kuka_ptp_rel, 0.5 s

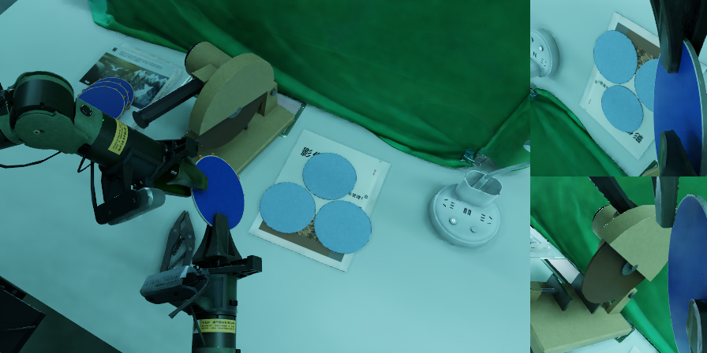R joints 46 74 -15 18 -59 -48, 277 -90 244, 86 51 5, 38 -69 61, 3. L joints -50 96 -99 -5 61 105, 297 -40 289, 31 -53 -79, -40 68 -61, 25. Camera 106 -265 829, 41 23 -88, 50 -87 1

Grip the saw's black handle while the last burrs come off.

R: PTP_REL {A1 0.34, A2 2.00, A3 -2.31, A4 2.74, A5 0.22, A6 3.21}
R: GRIP(0.0)
L: PTP_REL {A1 3.50, A2 -3.09, A3 -0.23, A4 6.54, A5 1.74, A6 -35.86}
L: GRIP(52.4)
